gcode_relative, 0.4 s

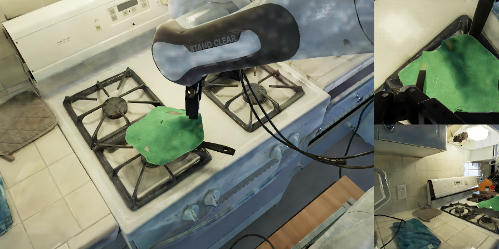R 442 -4 189, -3 -1 -100, -75 66 2, 77. Camera 58 296 784, 47 -34 -81, -59 -81 -1

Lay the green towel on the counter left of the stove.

G91 G1 X5.9 Y-4.9 Z-5.7 A0.1 B-1.0 C10.9 S77.9
